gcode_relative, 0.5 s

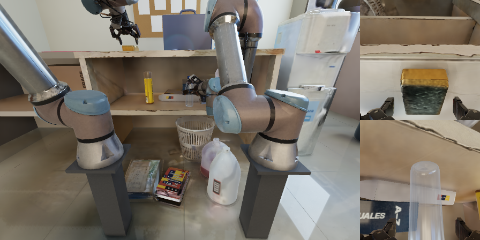R 582 -41 104, 86 40 -31, -42 91 1, 88. L 514 317 404, 64 0 -77, 0 100 0, 87. Camera -461 3 333, 92 3 -38, 2 -100 -1

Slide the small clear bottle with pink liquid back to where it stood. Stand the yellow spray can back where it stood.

T1 G91 G1 X-16.5 Y-7.8 Z0.9
T2 G91 G1 X-29.0 Y-3.1 Z1.8 A0.0 B-1.3 C-0.1 S87.6
